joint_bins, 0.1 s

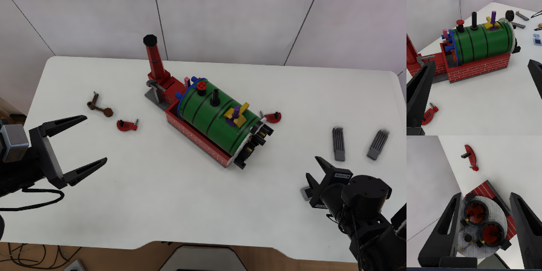R joints 13 118 -5 -77 -2 111, 332 -257 102, 80 15 -58, -60 22 -77, 51. L joints 10 96 -23 -56 -65 15, 320 230 276, 55 -82 -14, -83 -56 -1, 97. Camera 146 11 729, 39 1 -92, 4 -100 0

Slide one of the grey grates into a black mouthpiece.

126 127 127 132 127 113 133 128 128 128 128 128 128 254
